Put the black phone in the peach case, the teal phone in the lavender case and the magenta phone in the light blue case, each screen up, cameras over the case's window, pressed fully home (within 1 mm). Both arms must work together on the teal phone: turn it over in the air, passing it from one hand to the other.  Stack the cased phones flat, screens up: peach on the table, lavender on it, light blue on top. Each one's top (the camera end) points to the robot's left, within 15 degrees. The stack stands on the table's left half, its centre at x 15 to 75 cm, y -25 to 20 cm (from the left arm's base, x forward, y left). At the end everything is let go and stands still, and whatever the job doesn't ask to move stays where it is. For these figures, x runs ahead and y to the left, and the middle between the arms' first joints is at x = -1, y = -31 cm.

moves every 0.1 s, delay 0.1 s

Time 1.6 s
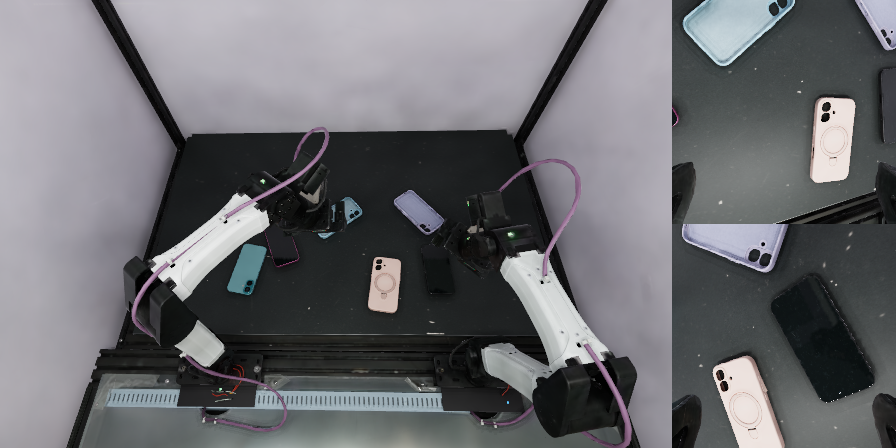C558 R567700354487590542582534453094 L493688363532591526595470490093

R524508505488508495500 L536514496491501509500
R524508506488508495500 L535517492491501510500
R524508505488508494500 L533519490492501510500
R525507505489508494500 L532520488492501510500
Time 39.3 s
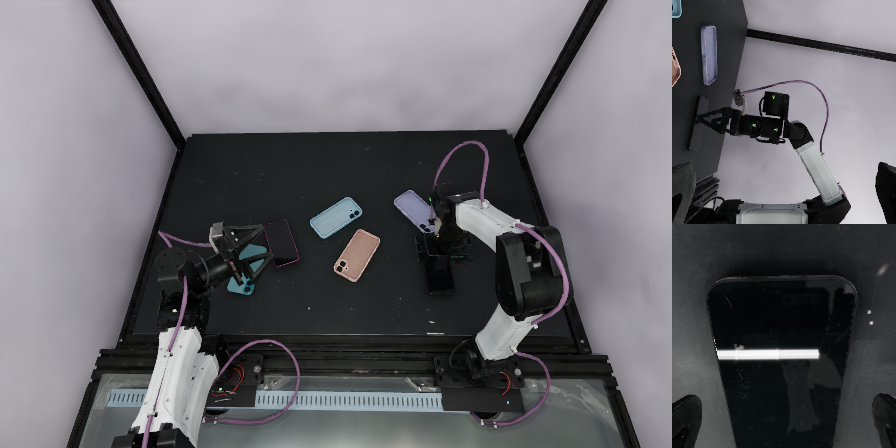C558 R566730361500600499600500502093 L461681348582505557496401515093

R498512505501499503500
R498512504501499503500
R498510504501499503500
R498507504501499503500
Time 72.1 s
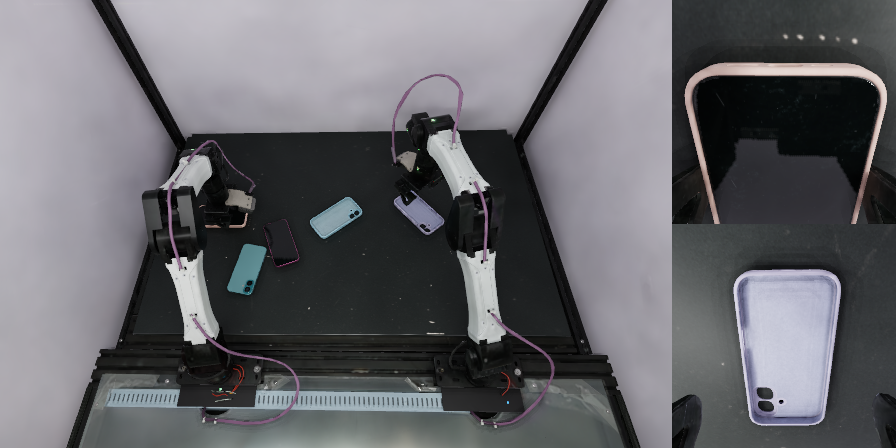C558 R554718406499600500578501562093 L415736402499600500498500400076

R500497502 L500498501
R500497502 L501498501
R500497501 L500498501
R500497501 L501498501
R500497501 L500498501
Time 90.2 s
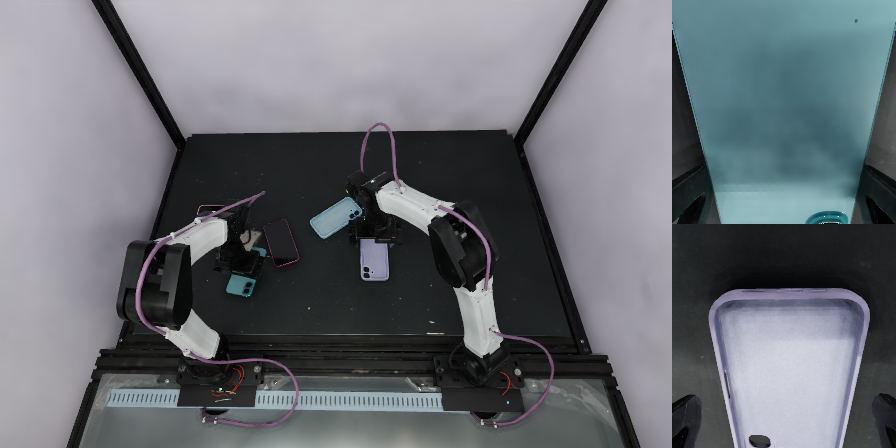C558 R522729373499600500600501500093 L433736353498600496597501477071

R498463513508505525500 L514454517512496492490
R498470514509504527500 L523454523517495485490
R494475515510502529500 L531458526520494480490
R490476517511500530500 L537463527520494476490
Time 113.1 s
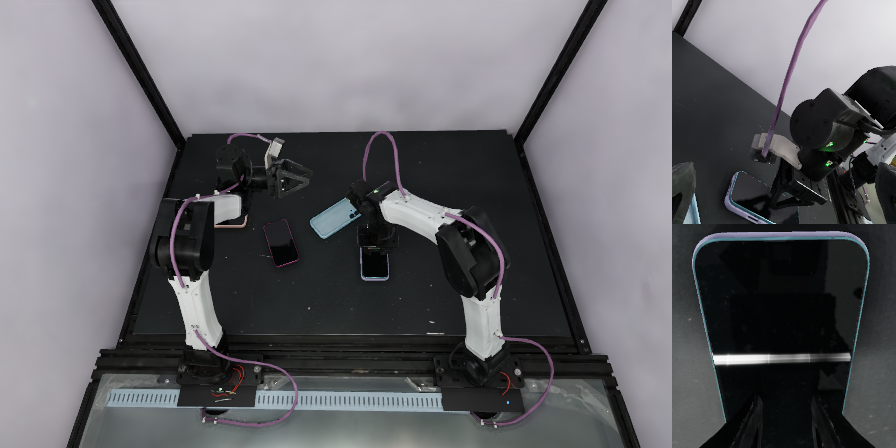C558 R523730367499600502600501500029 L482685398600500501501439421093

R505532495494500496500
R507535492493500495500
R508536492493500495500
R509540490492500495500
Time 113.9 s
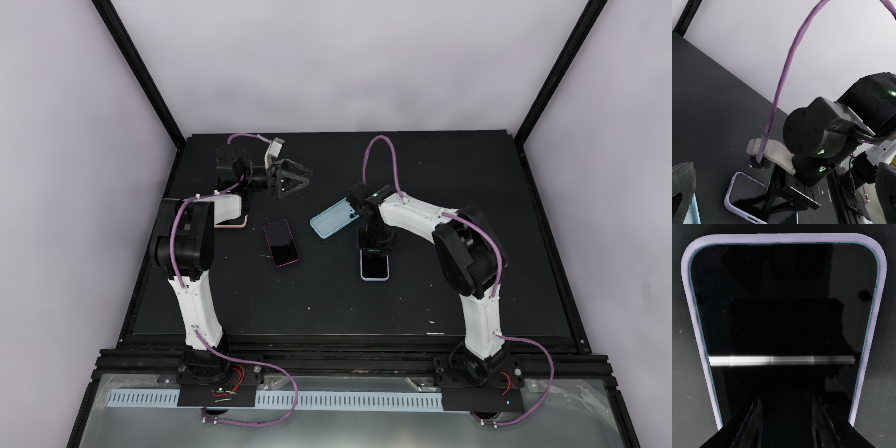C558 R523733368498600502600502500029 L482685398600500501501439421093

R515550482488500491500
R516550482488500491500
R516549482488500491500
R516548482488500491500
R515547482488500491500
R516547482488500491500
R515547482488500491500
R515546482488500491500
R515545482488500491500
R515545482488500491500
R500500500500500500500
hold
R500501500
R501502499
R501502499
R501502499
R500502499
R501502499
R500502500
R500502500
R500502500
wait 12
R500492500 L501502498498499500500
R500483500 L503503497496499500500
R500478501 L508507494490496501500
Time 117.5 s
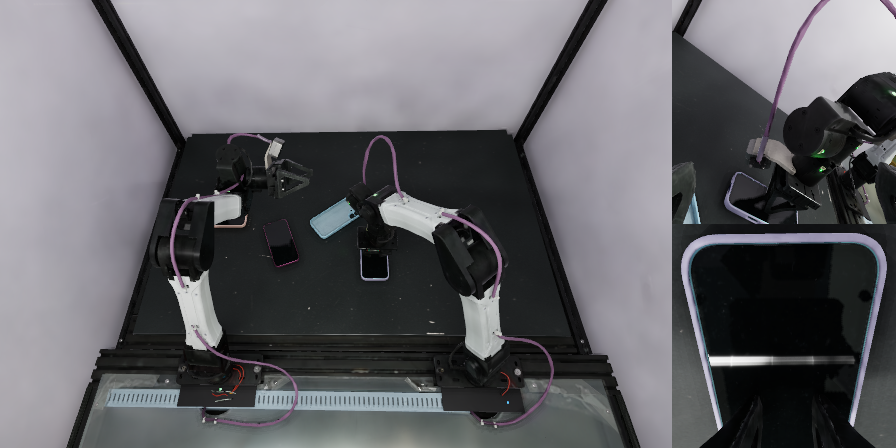C558 R523733368498600502600502500029 L482685398600500501501439421093

R500474501 L513511491484493501500
R513470503502504501500 L517514488480491503500
R527466505503508501500 L520511484480491504500
R531465506504510502500 L517504487484491504500
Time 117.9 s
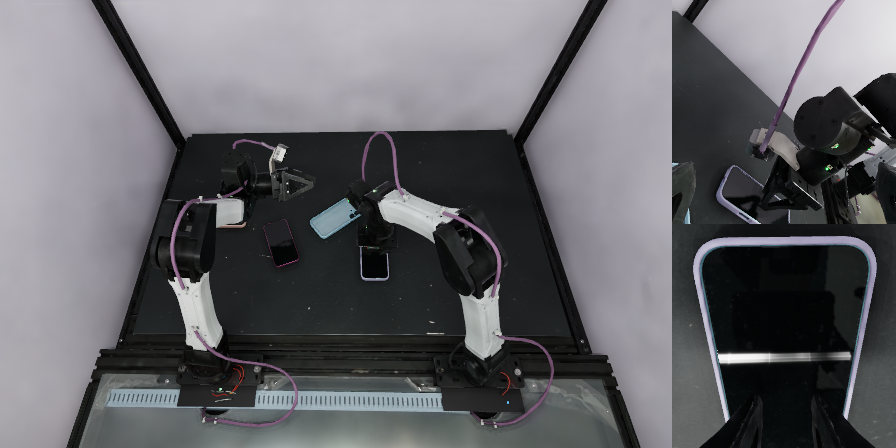C558 R523730368499600501600501499029 L485690396600502506506428431093

R540463509506513502540 L513503489487491504500
R546466507506514502540 L511506490488492505500
R550471505505515501540 L511509489486492506500
R541477503504512501526 L509507489489494505500
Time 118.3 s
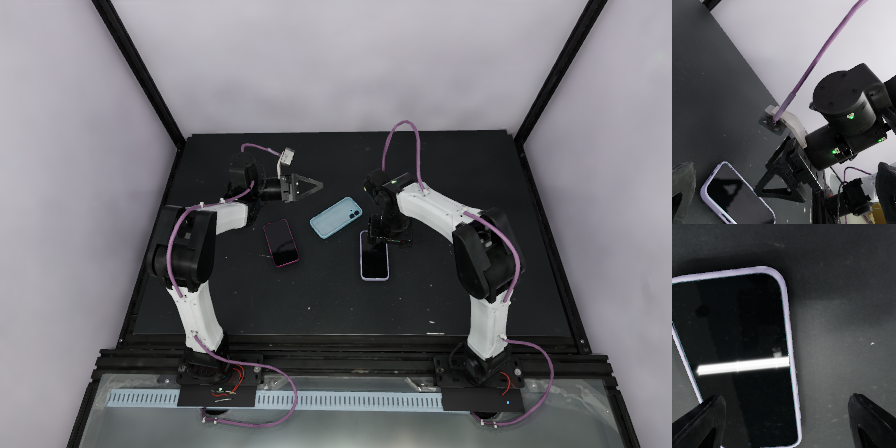C558 R533724371498600504599503488070 L489692394599508513514419442093

R541477505505512501521 L509506487491495505500
R542476505506512501508 L509506487491495505500
R548475505507514501500 L510508486490495506500
R540476505507512501500 L508505487492496505500
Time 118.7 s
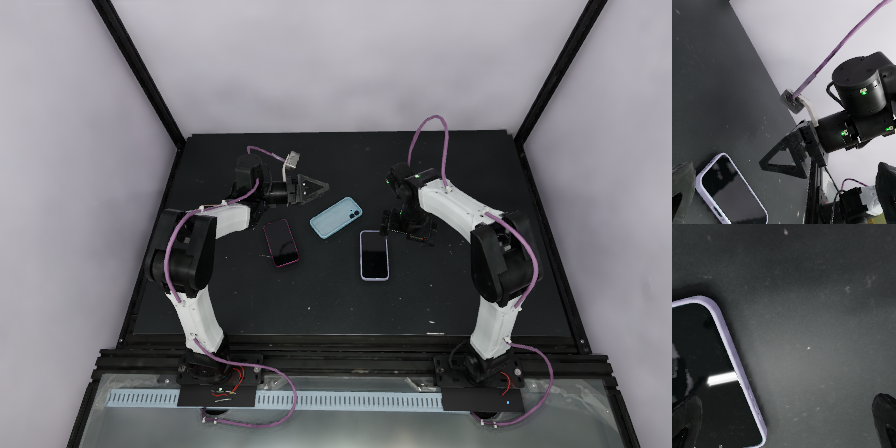C558 R544721373498600506597504475093 L492694393598514517520414452093

R540475506507512500500 L508504487492496506500
R540476506507512500500 L508505487492495507500
R547476506506513500500 L510507485491495508500
R541478504506512500500 L508504486494496506500
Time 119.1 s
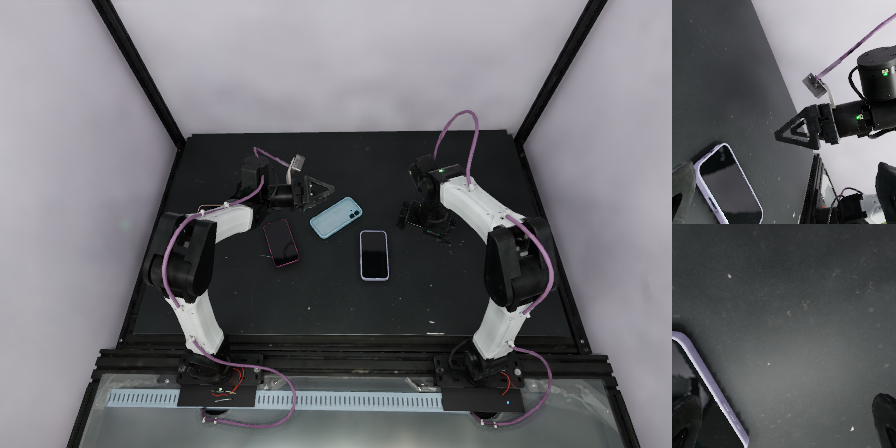C558 R555717376497599510593506464093 L494696391596521519527412461093

R541477503506511500500 L507504487494496507500
R540477502506511500500 L507505488493496507500
R546475503506512500500 L509506487492495509500
R545475503506512500500 L512506485491495511500
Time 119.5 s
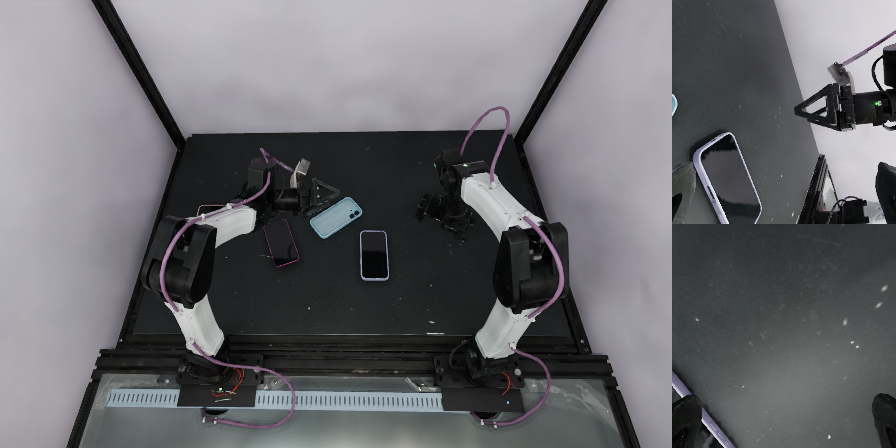C558 R567714378498599513587508452093 L496699389593529521534411470093

R538475503507510500500 L514504485490494513500
R522476502507505500500 L514502486490494514500
R512477503507501499500 L515500488491493515500
R506478502506499499500 L514501488492493517500
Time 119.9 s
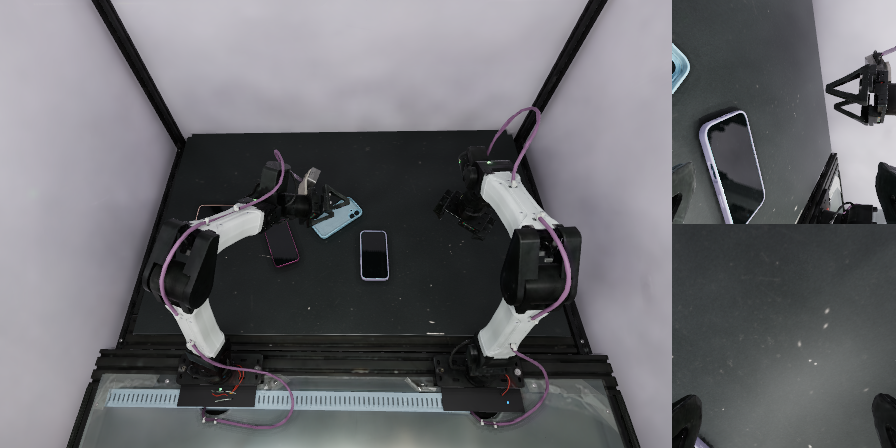C558 R577713379499599513581508442093 L501704385588543520547413482093

R504479502506499499500 L513503488491493518500
R504479502506499499500 L512504488492493519500
R504479503506499499500 L511505488492493520500
R504480503506499499500 L511510487492493522500
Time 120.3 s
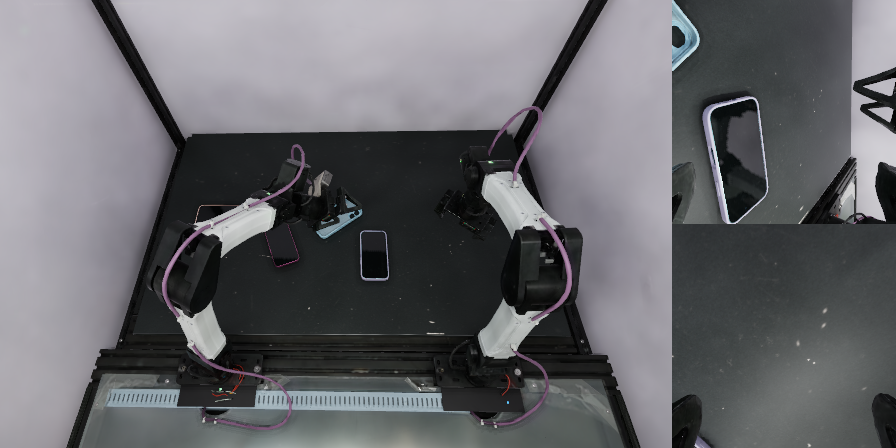C558 R578712379499599514581509442093 L506705381579559520561421491093

R504486503505499499500 L510514487492494523500
R504495500 L510520487492494524500
R503502499 L508525486492494526500
R502504499 L507525486493495526500
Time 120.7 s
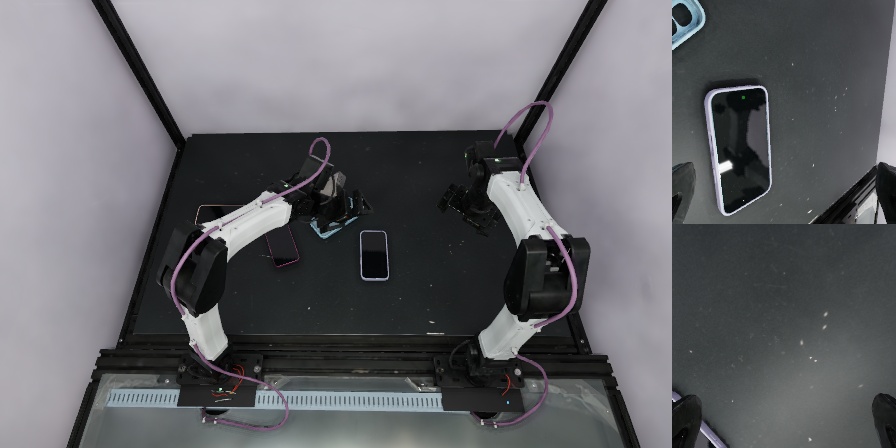C558 R578707379499598519582512443093 L511706378565574519575434497093

R501504499 L507522486494496527500
R501504499 L506520487496496526500
R501504499 L504520486496496527500
R500504499 L503520485497497527500
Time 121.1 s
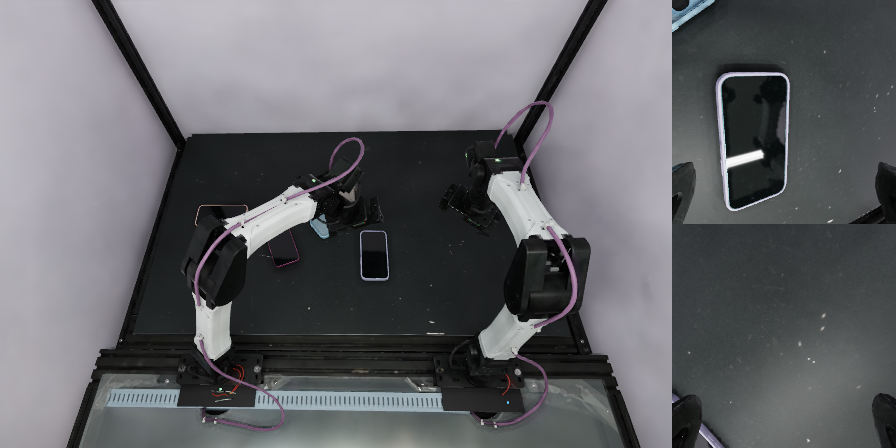C558 R578707379500598519582511443093 L517710375547587516588453501093

R500504499 L502519485498498528500
R500504499 L501518486500499527500
R500504499 L498517487500499525500
R500504499 L495514488500499521500
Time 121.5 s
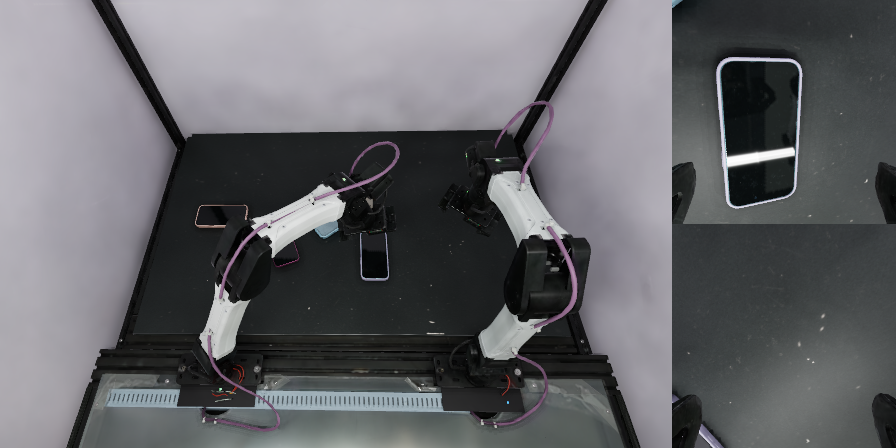C558 R579707379500598519582511443093 L522714372527595515596473501093

R500504499 L493512490501499519500
R500503500 L493509492501499517500
R500502501 L495508492502500516500
L496508492502500514500
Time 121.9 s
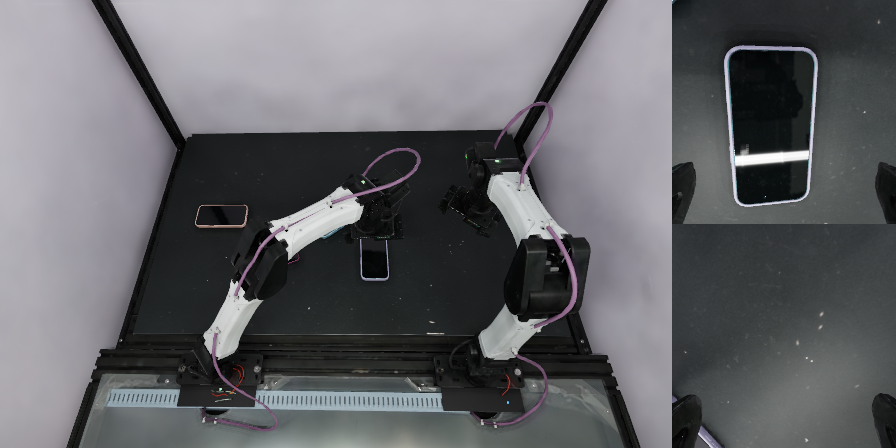C558 R579707379500598518582510443093 L523716370513598516599487500093

L495508492501500513500
L495507493501500512500
L495505496501500510500
L494504496501499508500
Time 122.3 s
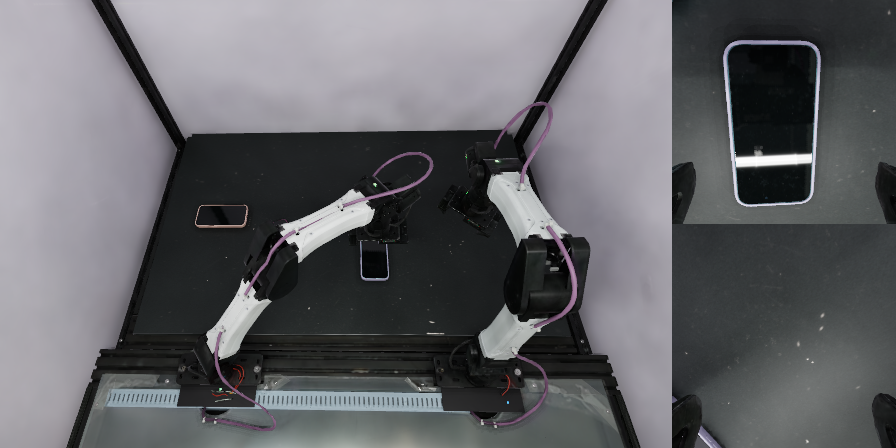C558 R579708379500598519582511443093 L524717369505598517600495498093

L493504495500499507500
L493503496501499505500
L495502497501500504500
L496503497501500504500
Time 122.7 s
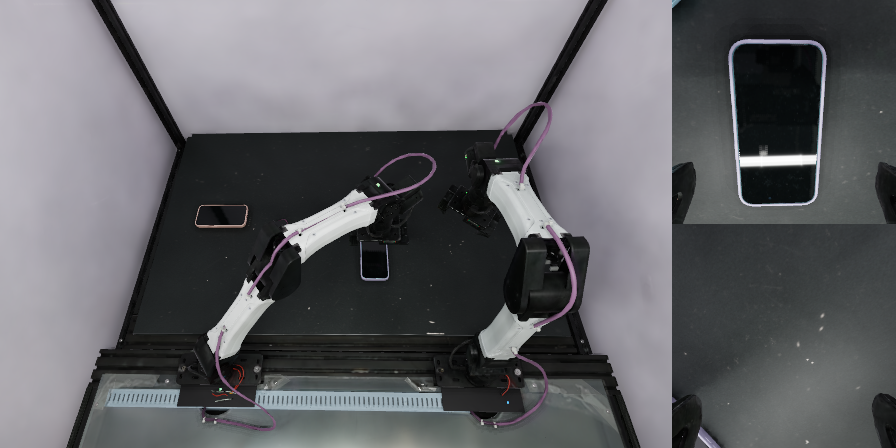C558 R579708379500598518582511443093 L523718369502599517600498499093

L496503496500500504500
L496503497
L497503498
L498502500
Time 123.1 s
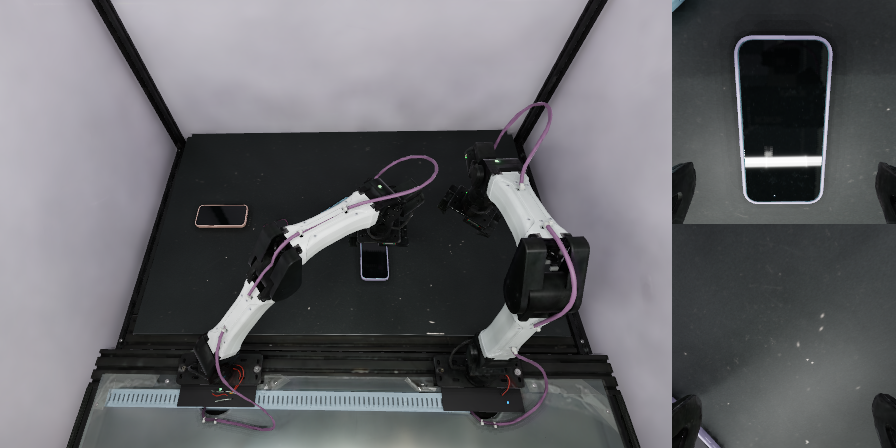C558 R579708379500598518582510443093 L523718368499598517600501499093

hold
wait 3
L501504503
L501508505
L502519510
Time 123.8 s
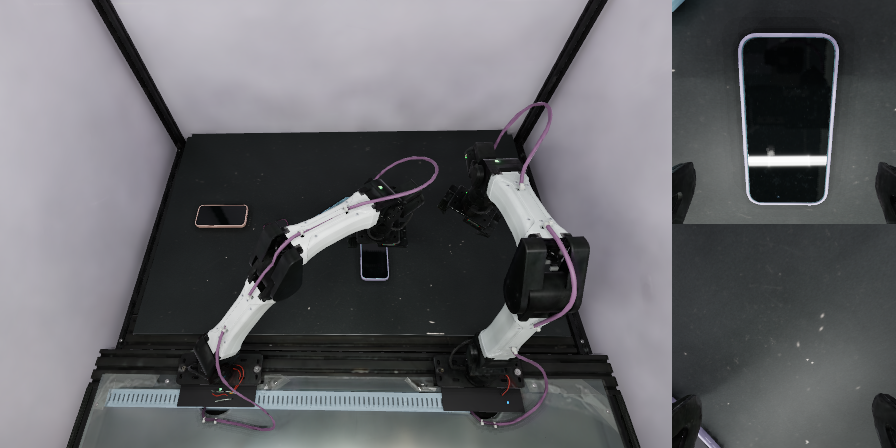C558 R579708379500598518582510443093 L522719368498599517600502499093

L502527513
L502528513
L500530511
L498526510
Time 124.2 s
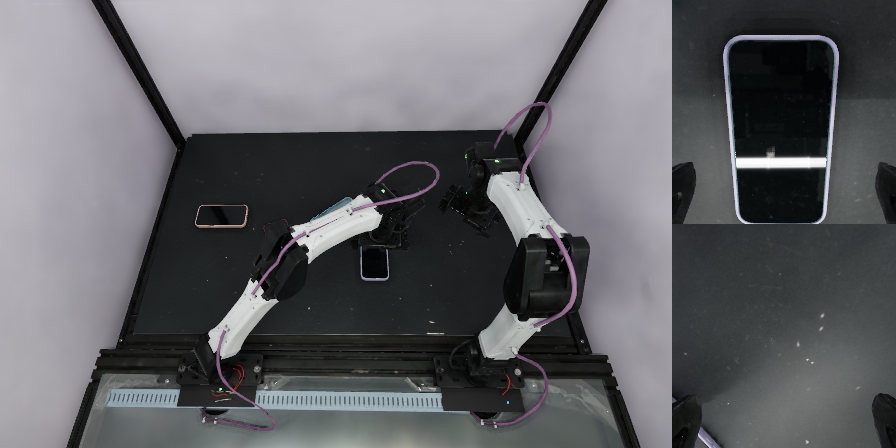C558 R579708379500598518582510443093 L523724369498599517600503499093

L498523510
L498520509501501499500
L499518508
L498517507
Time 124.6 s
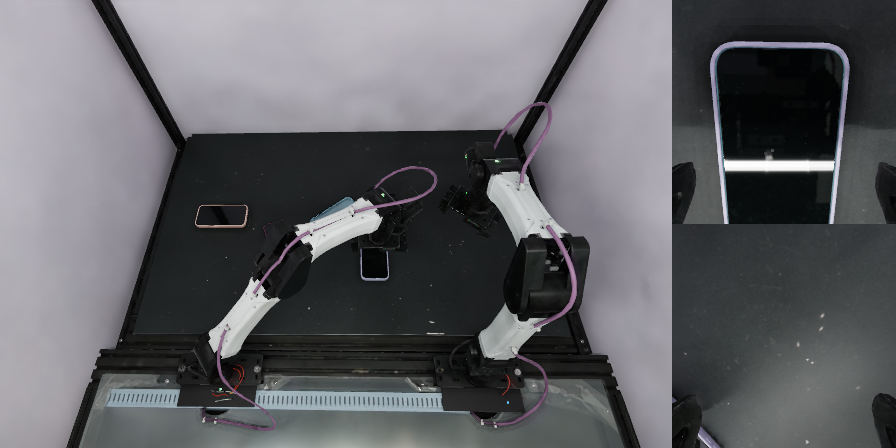C558 R579708379500598518582510443093 L523730370498599517600502500093

L497516506
L497516506
L495517505
L496513505
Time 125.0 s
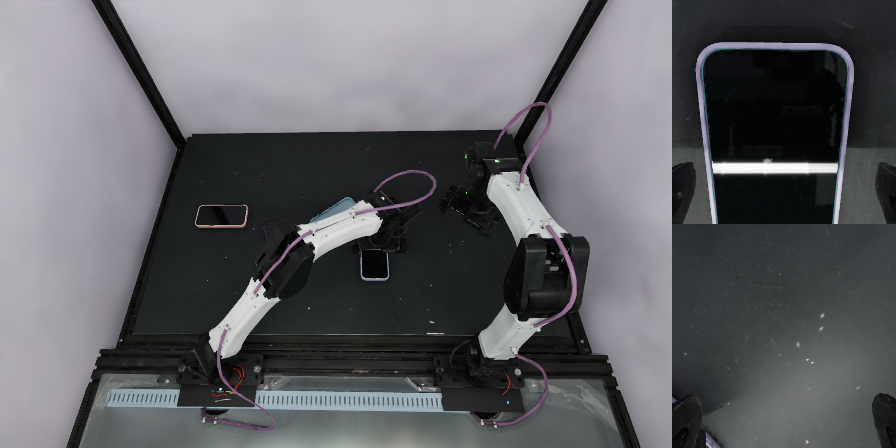C558 R579708379500598518582510443093 L524733371498598517600502500093

L495511505
L496508505
L495507504
L494507504
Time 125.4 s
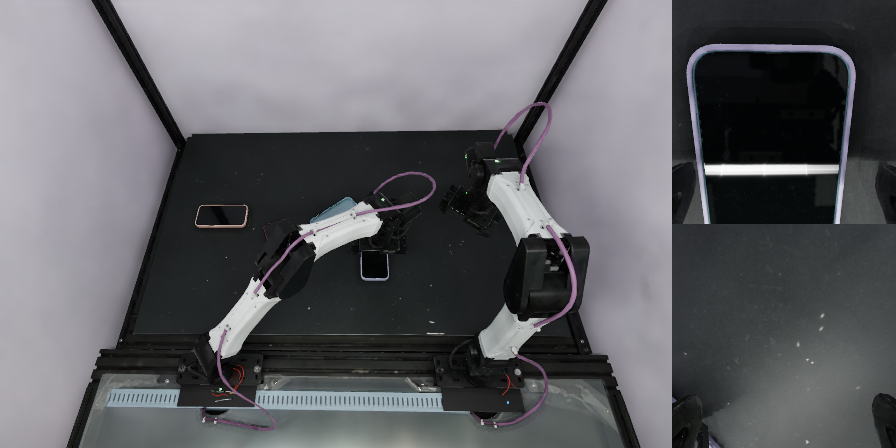C558 R579708379500598518582510443093 L524734371499598518600501500093

L494507504
L495506503
L498503502
L500500501
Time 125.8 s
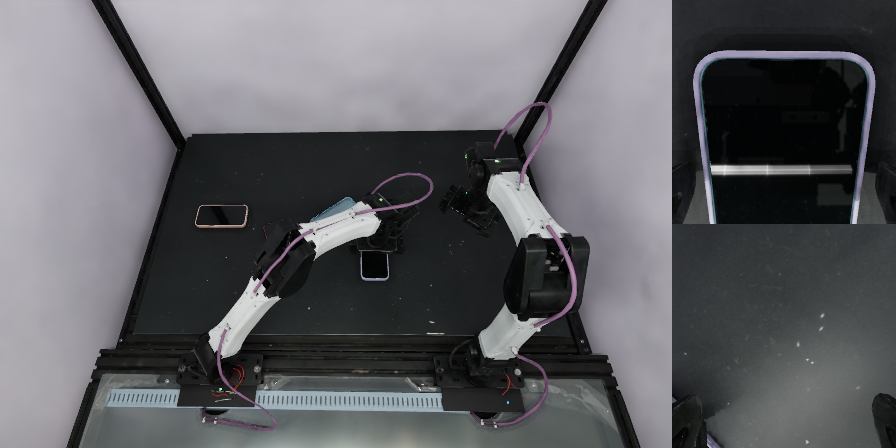C558 R579708379500598518582510443093 L523736372498598517600502499093

hold
hold
hold
hold
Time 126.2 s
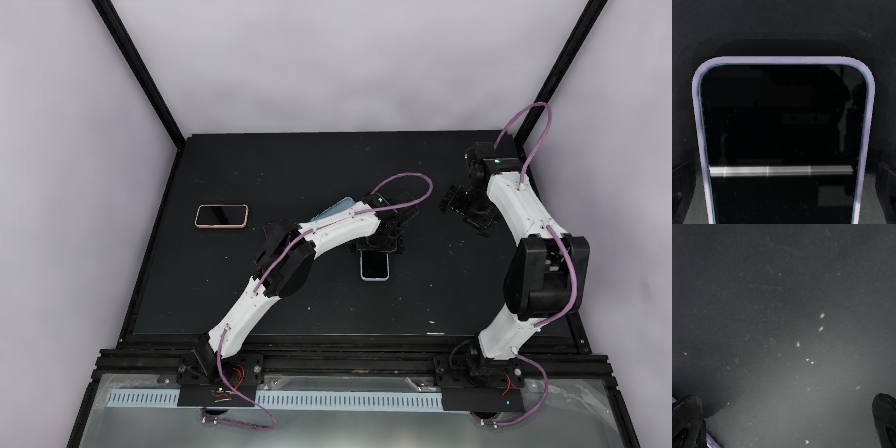C558 R579708379500598518582510443093 L523736372498598518600502498093

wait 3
L500499499500500500460
L500499499500500500460
L500499499500500500460
L501499499500500500460
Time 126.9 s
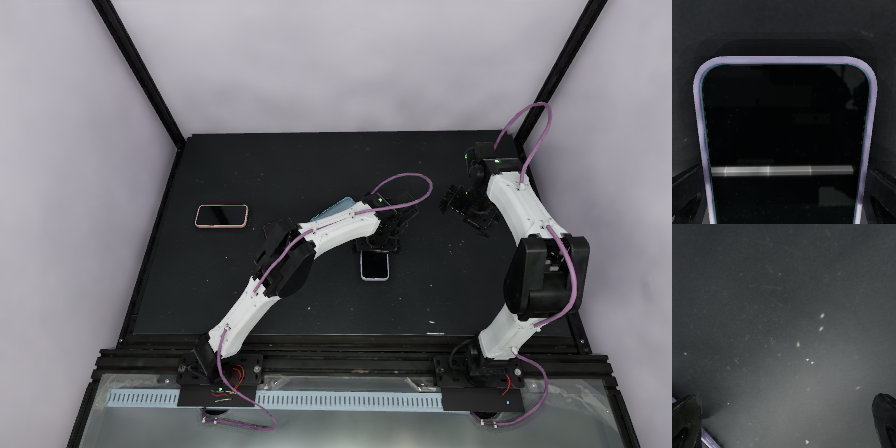C558 R579708379500598518582510443093 L523736372498598518600502498075

L501499499500500500460
L500499500500500500460
L500490500
L500481500
L501476500
L501472501
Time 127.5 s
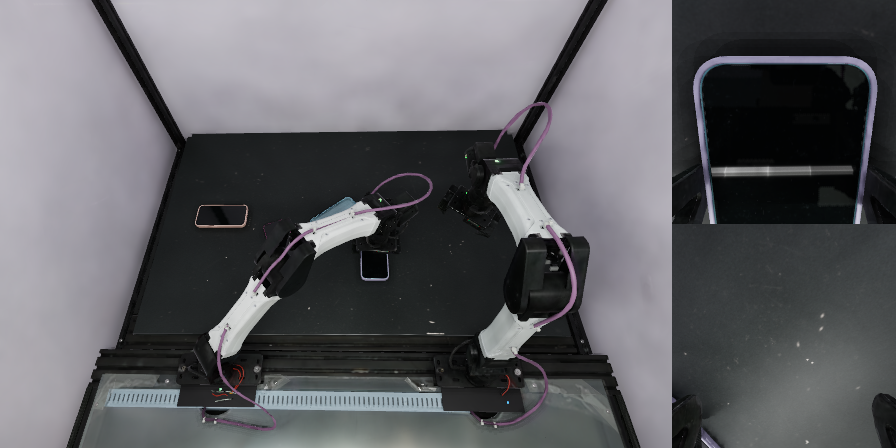C558 R579708379500598518582510443093 L522736372497599517600503498075

L499458504502502498490
L495446506502504498490
L481449509502510498490
L468451513502514497490
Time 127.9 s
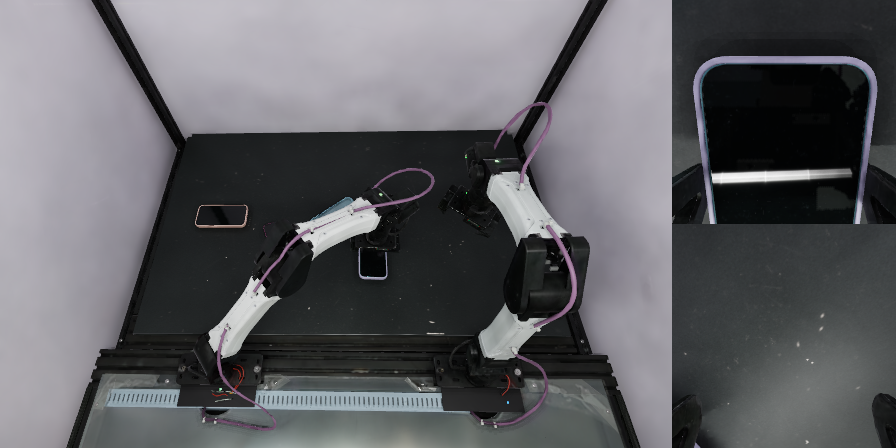C558 R579708379500598518582510443093 L521731371495599516600505496075

L463459514502515496490
L461465515503517495490
L466471515504520494490
L471477513504522493490
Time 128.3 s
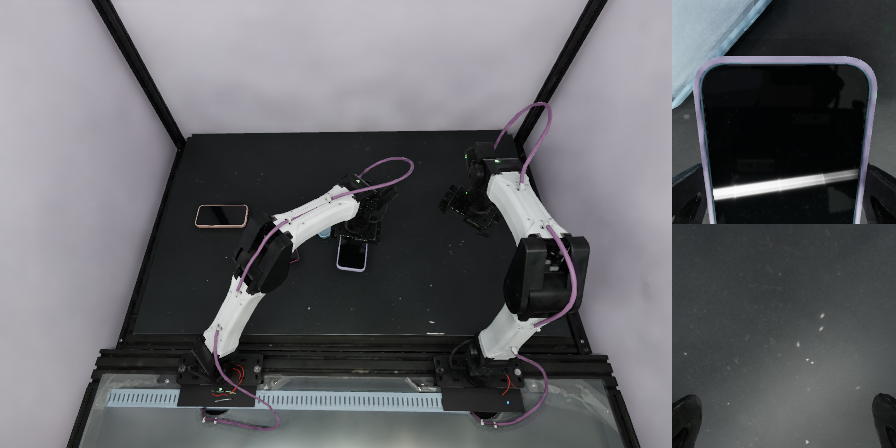C558 R579708379500598518582510443093 L508725374494599514599508487075

L471479515504523493490
L470478518504523492490
L473478518505522492490
L471478517505522493490
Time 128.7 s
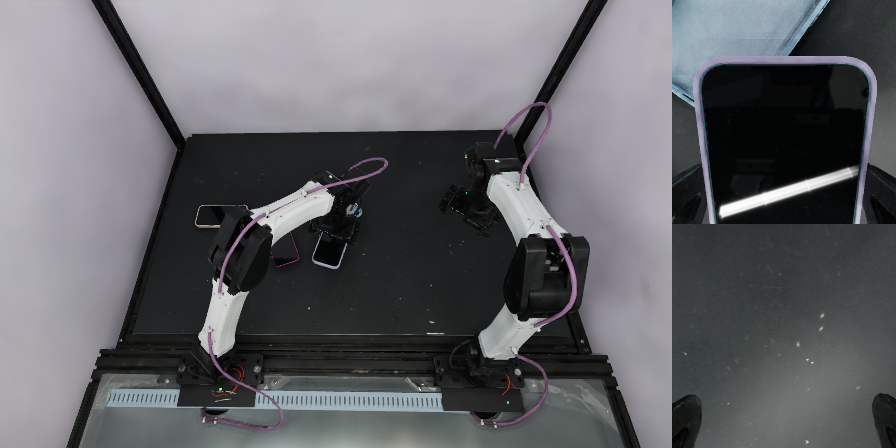C558 R579708379500598518582510443093 L493725377497599511595507468075

L471479517505523493490
L474479515505522493490
L472480516505523493490
L470480516505523493490
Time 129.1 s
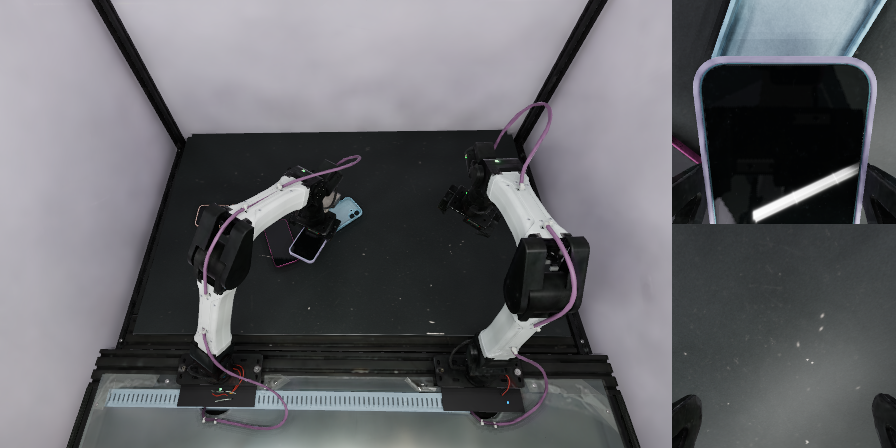C558 R579708379500598518582510443093 L483725380500599511589505455075

L474481514505522493490
L472481515505522494490
L471481515506523494490
L475481513506522494490
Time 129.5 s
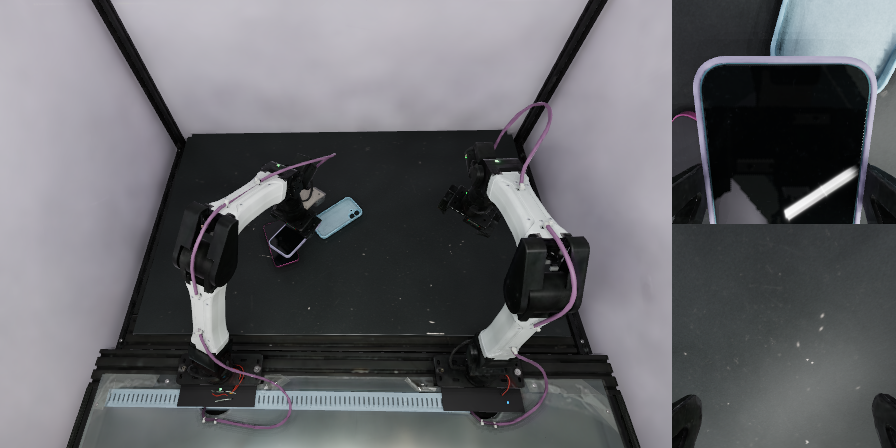C558 R579708379500598518582510443093 L469725384503600509579503439075

L472482513506522494490
L470482514505523494490
L475482513505521494490
L471483513505522494490
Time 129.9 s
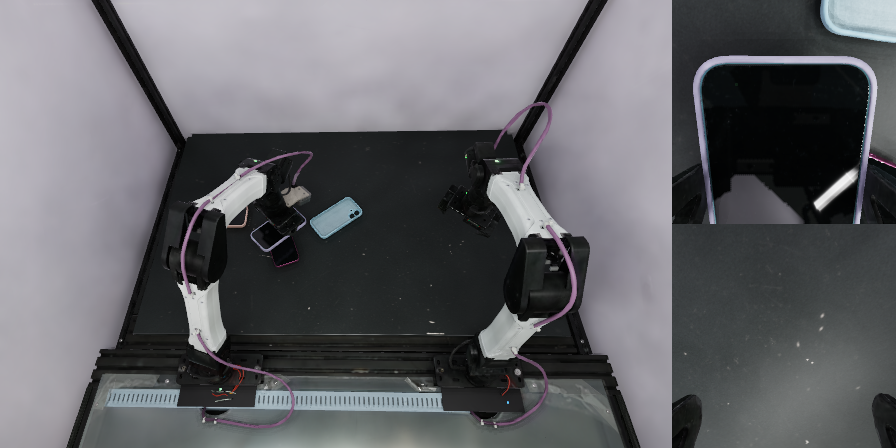C558 R579708379500598518582510443093 L459725387506600508569502428075

L470483513505523495490
L475483512504521495490
L471484513504521495490
L470484516504522495490
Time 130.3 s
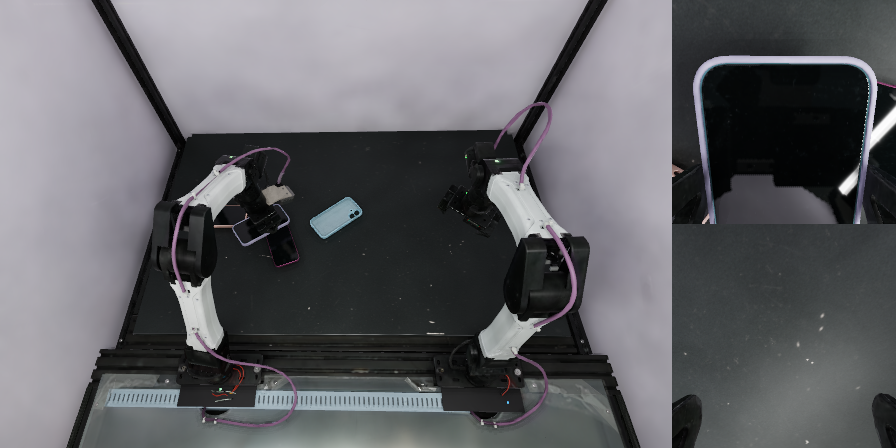C558 R579708379500598518582510443093 L446725390508599507556501417075

L475486517504521495490
L471489517503522495490
L470493515501523496490
L473492513501522495490
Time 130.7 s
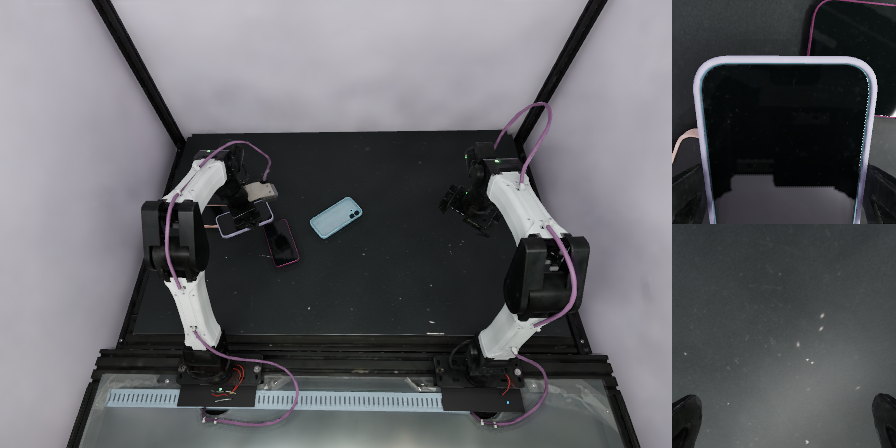C558 R579708379500598518582510443093 L436723393510599508544502410075

L469492514502522496490
L467491513502523495490
L470491513502522495490
L472491513502521495490
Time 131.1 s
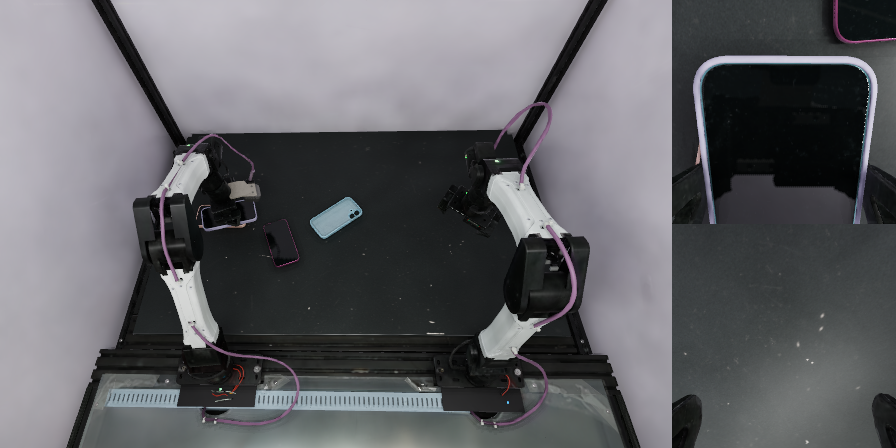C558 R579708379500598518582510443093 L423724397512599504525501403075

L478492509501518496490
L484491507501517496490
L488491506501514495490
L490491505501512495490
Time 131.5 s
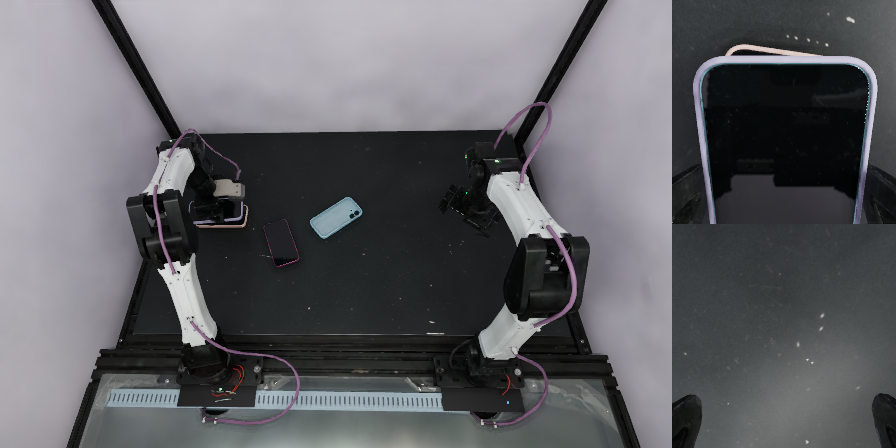C558 R579708379500598518582510443093 L414724400513599503512501401075

L492491505501509495490
L497491504501507495490
L500494503501505495490
L502496503501504496490
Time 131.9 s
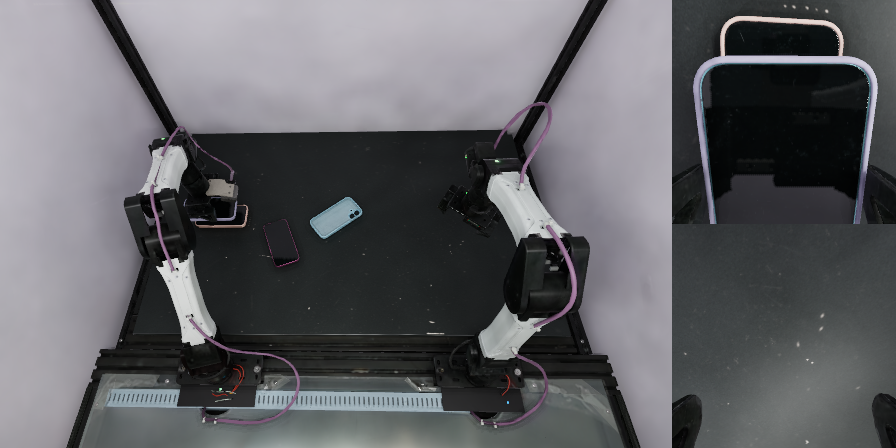C558 R579708379500598518582510443093 L410724401513599501503501400075

L501499504501504496490
L500501504501503496490
L500500505502502496490
L500496505502501496490
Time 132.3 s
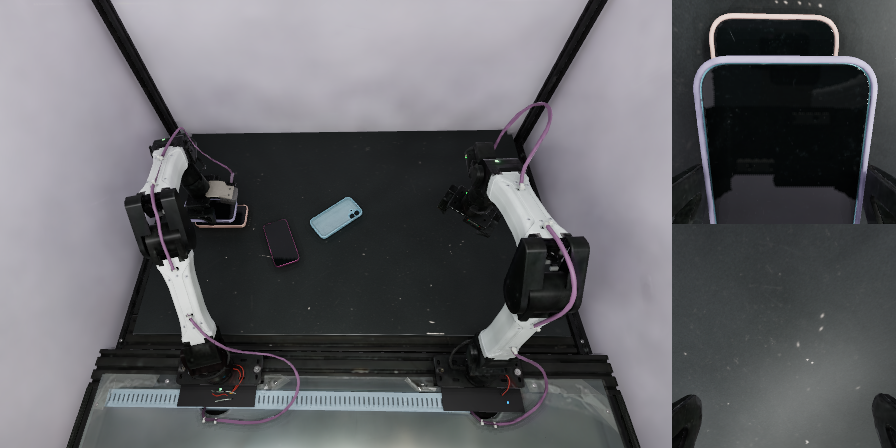C558 R579708379500598518582510443093 L409726400514599499499499400075

L502494506503501496490
L503494506503501496490
L503494506503501496490
L503494506503501496490
